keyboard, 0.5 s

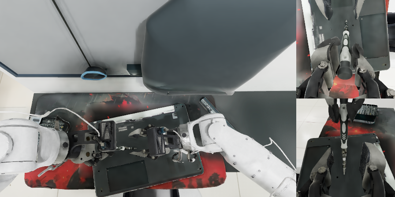R -54 626 68, -97 20 -11, -11 0 99, 44. L -117 603 56, 62 78 6, 9 1 -100, 16. Camera 760, -1 94 33, 100 1 0

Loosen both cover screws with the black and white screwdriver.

R> a6 f27 s10 x13 L> a10 r3 s20 i2 e11 j12 x16
